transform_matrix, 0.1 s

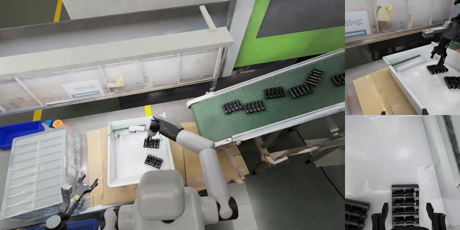R 516 114 94, 13 28 -95, 98 -20 7, 70. L 247 430 207, 87 -33 -37, -37 -93 -4, 70. Camera -98 -19 1334, 54 -4 -84, -9 -100 -1
right matrix: 0.174 0.976 0.130 0.516 0.939 -0.205 0.275 0.114 0.295 0.074 -0.953 0.094; gripper: 0.070
left matrix: 0.327 -0.372 0.869 0.247 -0.167 -0.928 -0.335 0.430 0.930 -0.035 -0.366 0.207; gripper: 0.070

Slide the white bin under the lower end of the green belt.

right matrix: 0.183 0.975 0.128 0.512 0.924 -0.215 0.317 0.121 0.336 0.060 -0.940 0.095
left matrix: 0.328 -0.374 0.867 0.247 -0.167 -0.927 -0.337 0.430 0.930 -0.034 -0.366 0.207
